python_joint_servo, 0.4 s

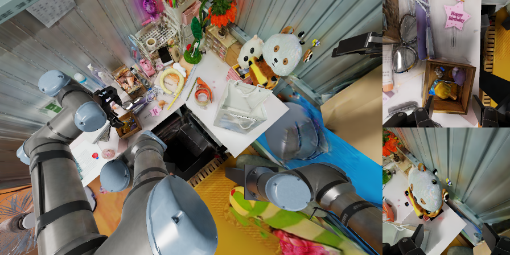R joints -72 -53 -111 -78 82 16, 371 -366 403, 48 1 -88, 0 -100 0, 87. L joints -39 -57 -143 -73 91 97, 239 395 91, -5 -5 -100, -72 -69 7, 61. Camera 75 -2 735, 23 7 -97, 8 -100 -6
right.servo_j([-1.257, -0.927, -1.942, -1.366, 1.426, 0.271])
right.gripper.move(0.087)
left.servo_j([-0.678, -1.003, -2.500, -1.277, 1.583, 1.696])
left.gripper.move(0.061)

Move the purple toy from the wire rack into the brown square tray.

left.servo_j([-0.635, -0.920, -2.514, -1.281, 1.572, 1.740])
left.gripper.move(0.060)
